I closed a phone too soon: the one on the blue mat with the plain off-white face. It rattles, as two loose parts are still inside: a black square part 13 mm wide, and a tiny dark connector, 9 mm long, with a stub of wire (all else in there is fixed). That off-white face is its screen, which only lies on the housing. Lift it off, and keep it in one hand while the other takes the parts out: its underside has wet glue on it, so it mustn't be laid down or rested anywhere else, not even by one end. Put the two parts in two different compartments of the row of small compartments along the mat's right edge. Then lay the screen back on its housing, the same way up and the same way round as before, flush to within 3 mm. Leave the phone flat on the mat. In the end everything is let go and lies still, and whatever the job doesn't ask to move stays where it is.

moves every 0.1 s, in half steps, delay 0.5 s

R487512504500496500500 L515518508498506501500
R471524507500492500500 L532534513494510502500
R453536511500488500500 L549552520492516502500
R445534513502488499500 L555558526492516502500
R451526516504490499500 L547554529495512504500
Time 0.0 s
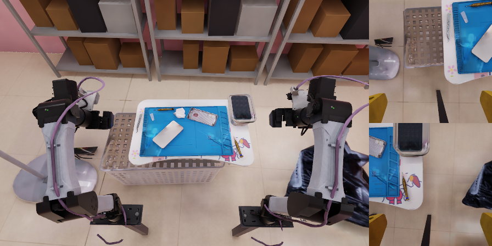C557 R590657358499588548600501501094 L414657360501588547600501496094

R453526517506492498500 L548554531495512504500
R451530518506492500500 L549556535495512504500
R447534519506490500500 L555560535493514504500
R463518516506494500500 L539546529495510504500
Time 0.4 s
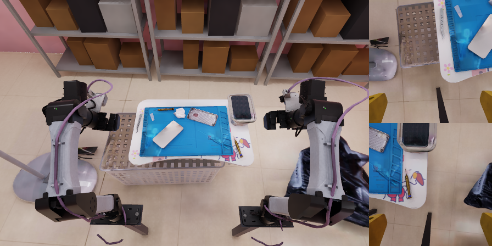C557 R583664359495590544600501508094 L421665361505590543599501487094

R462516519508494499500 L538546528495510504500
R458522520506494500500 L543548528495510504500
R447536517504490501500 L556560530493514504500
R461526515504494501500 L543550524493512504500
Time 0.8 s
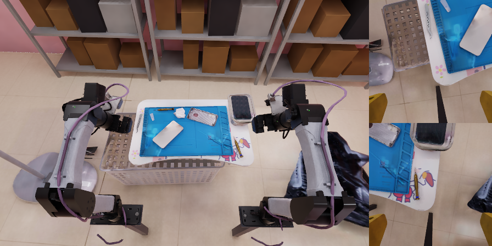C557 R575671361492590543599501516094 L430674365507592538597502477094

R462526519504494501500 L542550524493510504500
R457528522504494499500 L544550526495512504500
R446540522502490499500 L557562528491516505500
R459534517500492500500 L544552519492512502500
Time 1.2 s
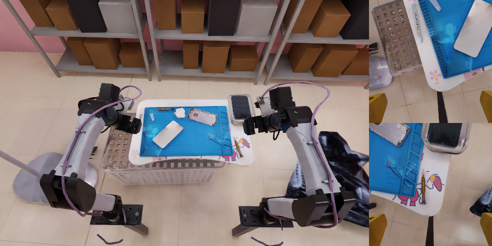C557 R567676363490590543598501522094 L438681369509593534595502469094

R462532519502494499500 L542552520493512504500
R457532522503492501500 L545552521493512504500
R444540522502488499500 L557562526491518505500
R457534516500492500500 L544552519491514505500
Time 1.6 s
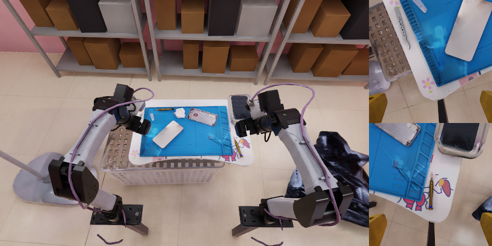C557 R560681365487589543596500528094 L446689373510595530592502461094

R457532518502492499500 L543546524495514504500
R454532519503492501500 L547540529496516501500
R444542520503490501500 L559550533496520501500
R457536516500492500500 L546542525496516501500
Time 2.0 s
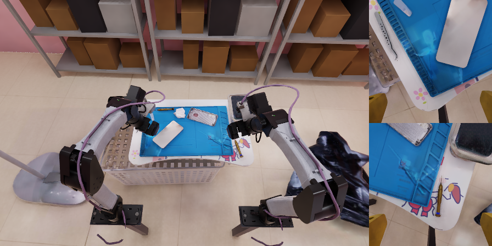C557 R553687367485590541594500534094 L453698376510596525589502455094

R457534516500492500500 L545546521494518502500
R457528518503492501500 L543542522494518502500
R455532517503492501500 L548546524494518502500
R460530513500492500500 L543546516494516502500
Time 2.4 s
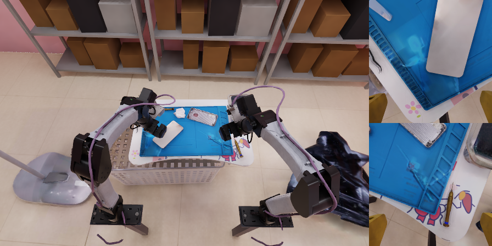C557 R546693369483590540592500539094 L460706379510598520586502448094

R466526511500494500500 L532540508494514500500
R472520511 L526530508496512499500
R476516510503496501500 L521526508496510499500
R480514509 L521522506496510499500
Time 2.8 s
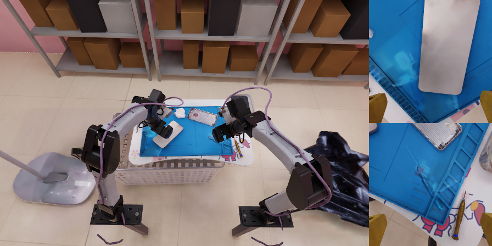C557 R539698371481590539590500545094 L466714383509598516581502442094

R483514506500496500500 L520522502496510499500
R486512502 L517516501496508499500
R489510499 L515516499495508497500
R491504499 L515516499495508497500
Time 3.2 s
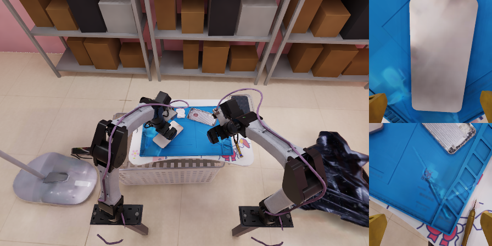C557 R535702372479590538588500547094 L469720384509599514579502438094

R494502500 L514520498495508497500
R494502500 L512518498496506499500
R494502500 L511514496496506499500
R494502500 L509510495496504499500
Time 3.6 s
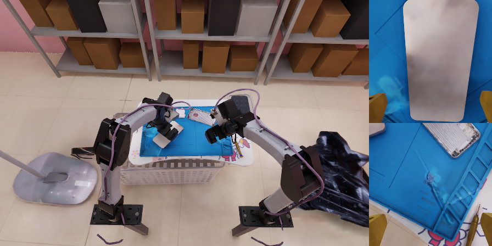C557 R534703373479590538588500548094 L471723385509599513577502436094

R496502501 L508508493494504500500
L508508493494504500500
L508508493494504500500
L506508492494504500500
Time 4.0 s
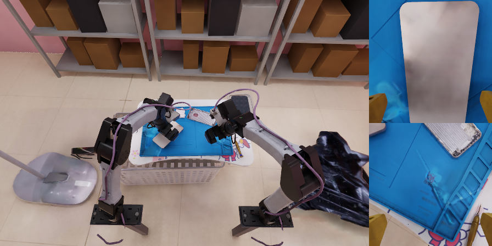C557 R533703373479590538587500549094 L471724386509599513576501435094

L504504492
L501500496
hold
hold
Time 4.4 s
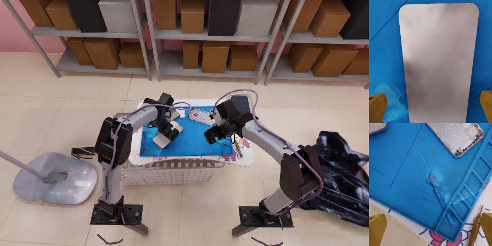C557 R533704373479590537587500549094 L472725386510599512575501434094

hold
hold
L503504503
L506508504
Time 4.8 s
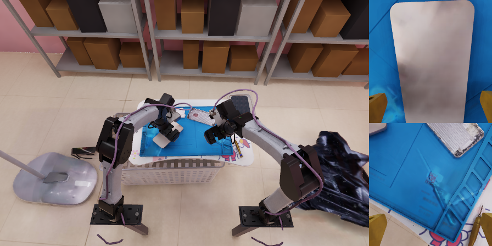C557 R533704373479590537587500549094 L472725385510599510574500433094

L506514506
L509516508499500498500
L507516508
L508514510
L507512508
L505510509
L504508507
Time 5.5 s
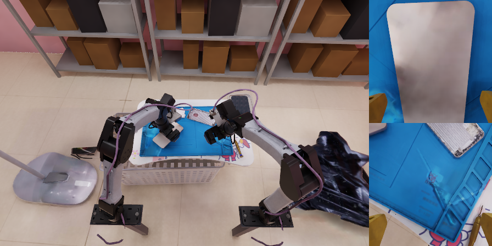C557 R533704373479590537587500549094 L473727385510599509574499433094

L503508503503498497491
L501508502501498497491
L500506500502500499494
L499508498
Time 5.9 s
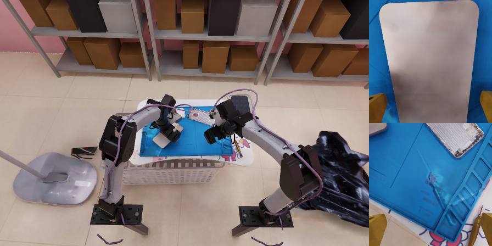C557 R533704373479590537587500549094 L473729386510599509574498433094

L497508497
L497508497
L497508497
L497506497
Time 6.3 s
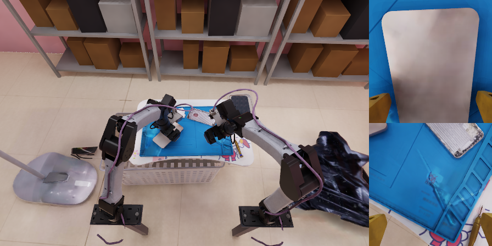C557 R533704373479590537587500549094 L474729387511599510574498433086

hold
hold
hold
hold
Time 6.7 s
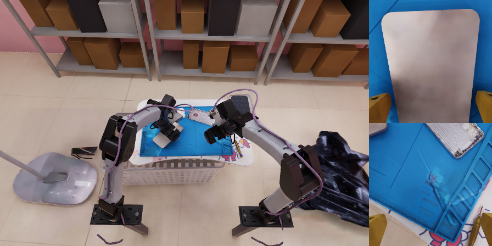C557 R533704373479590537587500549094 L474730386511599510574498433086

hold
L498498501500498500495
L500498500500498500495
L500498500500500500495
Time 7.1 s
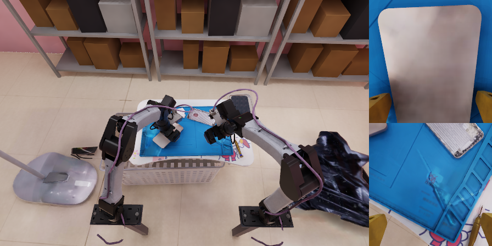C557 R533704373479590537587500549094 L474730386511599510574498433086

L500498500500500500495
L500498500500500500495
L500498500500500500495
L500498500500500500495
L500500500500500500495
L500498500500500500508
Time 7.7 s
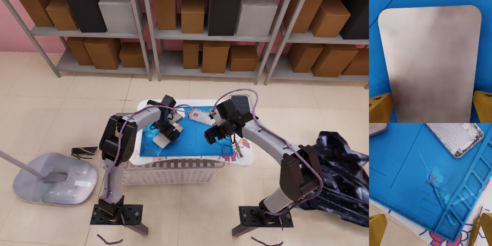C557 R533704373479590537587500549094 L474730386511599510574498433079

hold
hold
hold
L500496500
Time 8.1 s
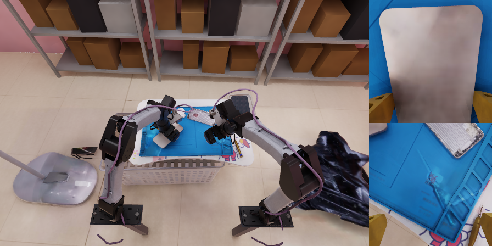C557 R533704373479590537587500549094 L474730386511599510574498433078

L500492500
L500484500
L501476502
L501472502
L501468504
L502470508
L506472511506500498500
L506472513508500498500
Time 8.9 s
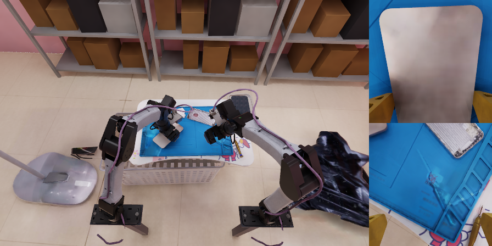C557 R533704373479590537587500549094 L474730386511599510574498433078

L506472513507500496500
L506474513507500496500
L506474513507500496500
L504476513508500498500
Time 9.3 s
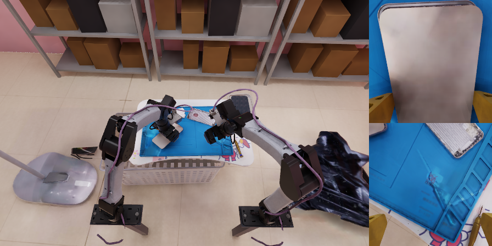C557 R533704373479590537587500549094 L473730385510599507574498433078

L503478510506500498500
L502484506
L501494502
hold
L497504499
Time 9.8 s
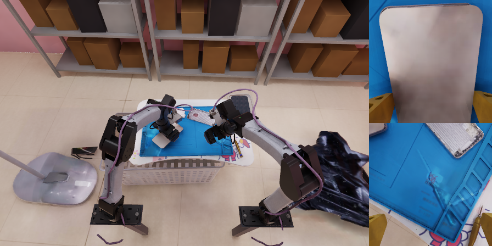C557 R533704373479590537587500549094 L474728386511599508574498433078

hold
hold
hold
hold
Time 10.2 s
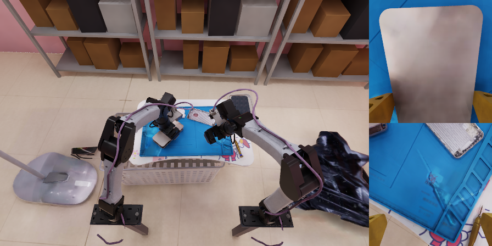C557 R533704373479590537587500549094 L474726387511599510574498433078

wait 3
L499474503503500497500
L497446503507500496500
L480422502511500494500
L465406503515500493500
L466424500511500494500
L444448495505500496500
L430472485500500500500
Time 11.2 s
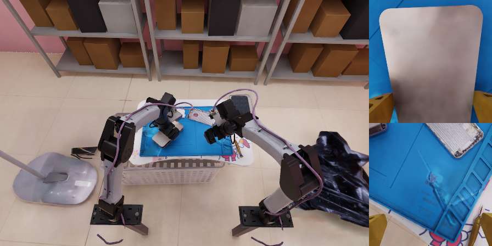C557 R533704373479590537587500549094 L474725386511599510574499433078

L428484479
L421490475
L421494477
L416500475496506499500
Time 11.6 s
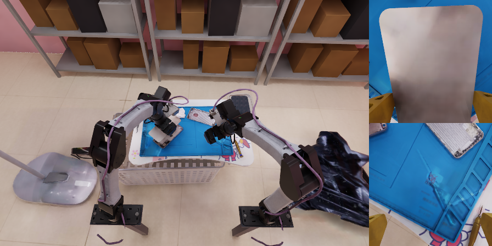C557 R533704373479590537587500549094 L470711387514597519574502433078

L441502481496506499500
R488502502 L443506481495506497500
R476506504500498500500 L440510477493506498500
R466510505 L426512473493506498500
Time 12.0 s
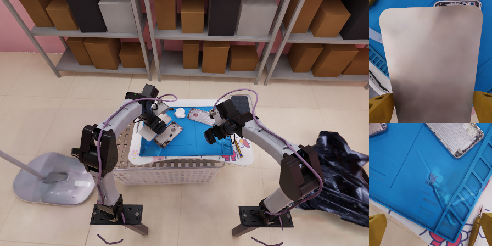C557 R533704373479590537587500549094 L457708385512597519576503435078

R472508503 L441508481495504497500
R465510507499496498500 L443508479494506496500
R453510511499494498500 L440508477492508496500
R437514512497492499500 L428510473490508495500
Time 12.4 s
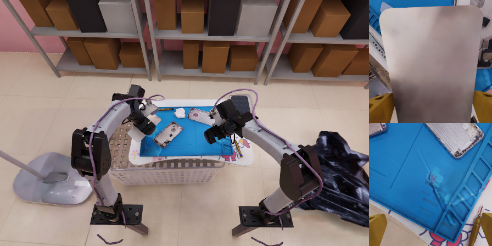C557 R532704373479590537587500549094 L445708383511598517575503434078

R453514505 L444510476492504496500
R449516506497496499500 L450508476492506496500
R440518509497496499500 L454506475494508494500
R420524513497492497500 L443504474494508494500
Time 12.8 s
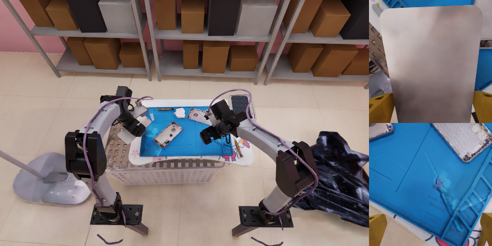C557 R526706375479591536586500551094 L434708382510598516575503434078

R443522506497494497500 L453504477494504494500
R447522505497494497500 L469502481494504494500
R443520506497496497500 L482500485496506493500
R424524512497492497500 L481498487498506492500
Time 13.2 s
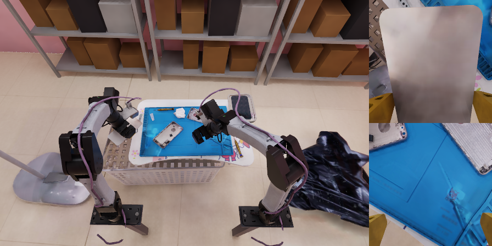C557 R517708376478591535584500554094 L423709380509599514575503434078

R442524502494494496500 L485498492498504492500
R447528498492494494500 L492498494498502494500
R448528500491494492500 L504498499500504494500
R436528504494492494500 L506500500500502494500
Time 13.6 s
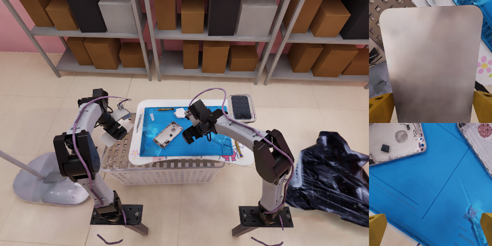C557 R506711379477591534582500558094 L415709378508599511575501434078

R448530496494492494500 L506500500500502494500
R461528491491494492500 L506500500500502494500
R473524494493496492500 L506500500500500494500
R473520496494496494500 L504500499
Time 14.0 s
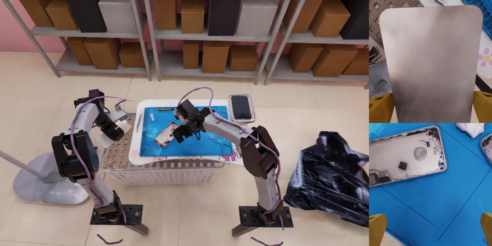C557 R494713382475592532579500561094 L412709377509599511575501433078

R479522492494496494500
R484522488493496492500
R490520489494498494500
R492520490494498494500
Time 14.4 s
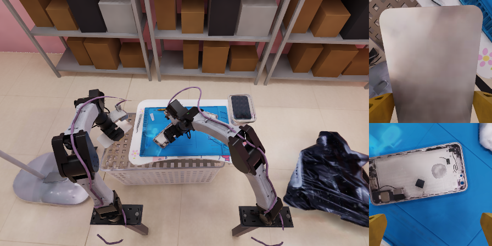C557 R485716383475592530577500564094 L413708377510599511574500433078

R492520490494498494500
R489520493494498494500
R489520491494498494500
R494520489494498494500
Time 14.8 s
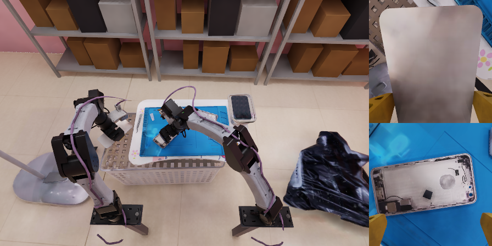C557 R480717384475592529576500565094 L413708377512599511574499433078

R500518487494498494500
R505516488494498494500
R505514488496498495500
R503514489496498495500
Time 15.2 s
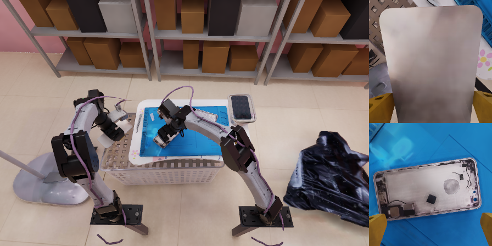C557 R478718384475592529575500566094 L413708377512599511574499433078

R503516489496498495500
R505516490496498495500
R504514492
R504510494
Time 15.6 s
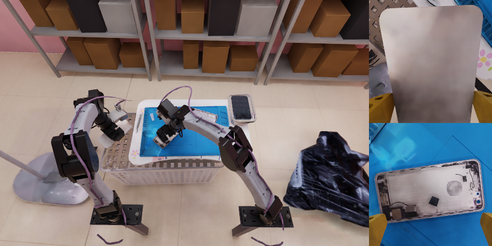C557 R478718384475593528575500566094 L413708377512599511574499433078

R503508497
R503504497
R501504497
R502504499
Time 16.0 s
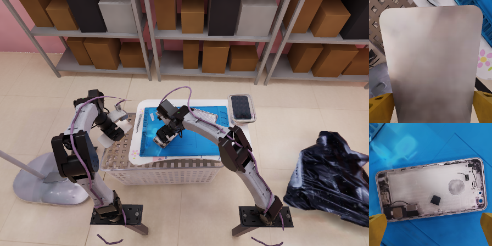C557 R477719383476593527575500566094 L413708377512599511574499433078

hold
R502504499
hold
R503510501497510499460
R501518504497520499460
R501526508497534499460
R497526511498544501466
R494518514501548502476
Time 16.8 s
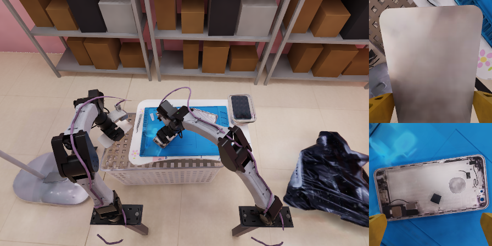C557 R478720383477594526575500566094 L413708377512599511574499433078

R493508517501548504492
R493498517504540505500
R497496516504532505500
R498496513503528503500
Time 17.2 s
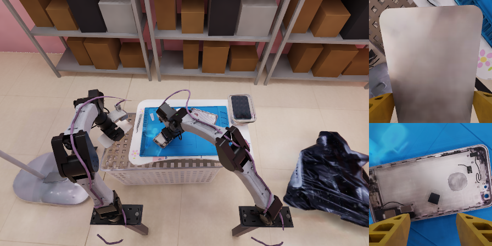C557 R479726382483595526582499558030 L413708377512599511574499433078

R495498512503524503500
R497502509503518503500
R500504506501512502500
R499504504501508502500
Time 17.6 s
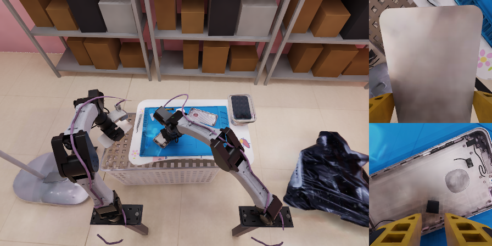C557 R479730383489595528591498542022 L413708377512599511574499433078

R499506504
R499506504
R501506504
R501504502
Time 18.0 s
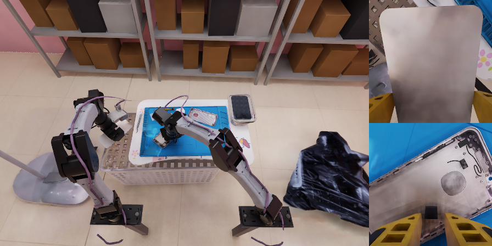C557 R478731384490595530594499534022 L413708377512599511574499433078

R501504502
R501504502
R501504502
R503504501
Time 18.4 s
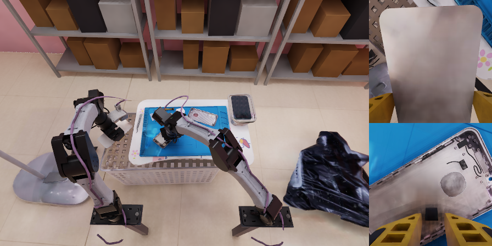C557 R478731385490595530594499533022 L413708377512599511574499433078

R503504501
R503504501
hold
hold
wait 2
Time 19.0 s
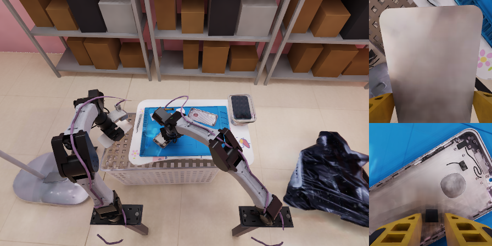C557 R478731385490595531595500532022 L413708377512599511574499433078

R502502499499500498495
R502502499499500498495
R504502499499500498495
R504502499499500498495
R504502499499500498495
R504502499499500498495
R502502499499500498495
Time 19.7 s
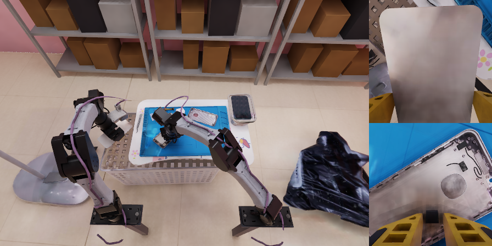C557 R477731385490594531595500532018 L413708377512599511574499433078

R503500501500500500495
R503500501500500500495
R502500499500500500495
R502502499499500498508
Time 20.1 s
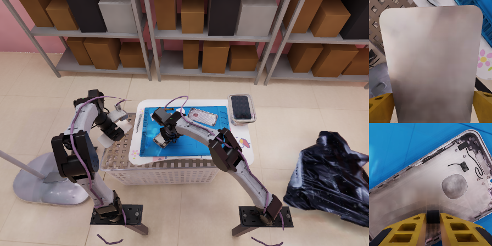C557 R477731385490594531595500532012 L413708377512599511574499433078

R502496499
R503490501
R501474502503500501500
R499456503
